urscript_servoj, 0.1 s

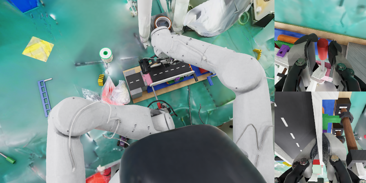R joints 17 -74 -44 -63 -10 -46 54, 506 -200 124, -1 -16 -99, 100 8 -2, 7. L joints -11 -97 31 -103 67 -36 -43, 280 -115 116, 30 -24 -92, -6 96 -27, 16. Camera 193 25 1044, 21 -5 -98, -25 -97 0
servoj([0.2931, -1.2924, -0.7636, -1.1041, -0.1673, -0.8059, 0.9346]) # right
rq_move(240) # right
servoj([-0.1926, -1.6982, 0.5451, -1.7946, 1.1666, -0.6330, -0.7495]) # left
rq_move(222) # left

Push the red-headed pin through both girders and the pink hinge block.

servoj([0.2929, -1.2814, -0.7619, -1.1077, -0.1784, -0.8093, 0.9123]) # right
rq_move(255) # right
servoj([-0.1925, -1.6985, 0.5452, -1.7943, 1.1661, -0.6330, -0.7503]) # left
rq_move(236) # left
